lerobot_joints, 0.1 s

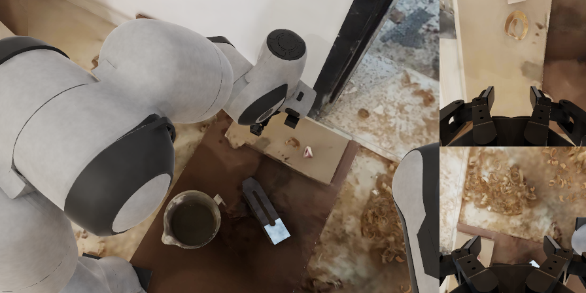R joints -8 -42 -12 -161 -9 119 33, 295 -339 260, 0 0 -100, -100 0 0, 85. L joints -24 19 -5 -130 6 149 25, 470 -30 74, 2 2 -100, -97 24 -1, 49. Camera 59 -19 946, 34 8 -94, 24 -97 0
{"right_j1.pos": -7.7, "right_j2.pos": -42.3, "right_j3.pos": -12.2, "right_j4.pos": -161.0, "right_j5.pos": -9.1, "right_j6.pos": 118.9, "right_j7.pos": 32.5, "right_grip.pos": 100, "left_j1.pos": -23.9, "left_j2.pos": 18.6, "left_j3.pos": -5.2, "left_j4.pos": -130.3, "left_j5.pos": 6.0, "left_j6.pos": 149.1, "left_j7.pos": 25.1, "left_grip.pos": 58}

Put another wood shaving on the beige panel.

{"right_j1.pos": -7.7, "right_j2.pos": -42.3, "right_j3.pos": -12.2, "right_j4.pos": -161.0, "right_j5.pos": -9.1, "right_j6.pos": 118.9, "right_j7.pos": 32.5, "right_grip.pos": 100, "left_j1.pos": -14.9, "left_j2.pos": 13.0, "left_j3.pos": -4.3, "left_j4.pos": -138.2, "left_j5.pos": 2.0, "left_j6.pos": 151.0, "left_j7.pos": 39.2, "left_grip.pos": 58}
